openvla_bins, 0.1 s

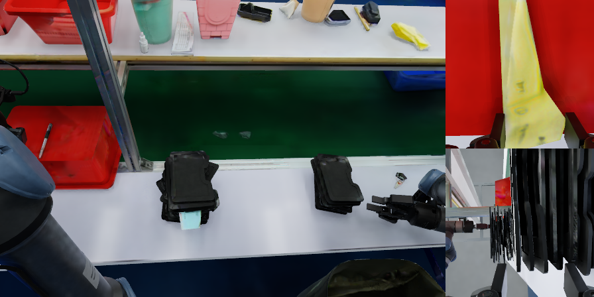R 472 173 928, -95 -21 24, 5 62 78, 43. L -628 6 881, -6 61 79, 100 2 6, 45. Camera 904, 6 -59 -81

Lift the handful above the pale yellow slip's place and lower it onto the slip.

128 128 128 128 128 128 125 128 128 125 128 126 125 14
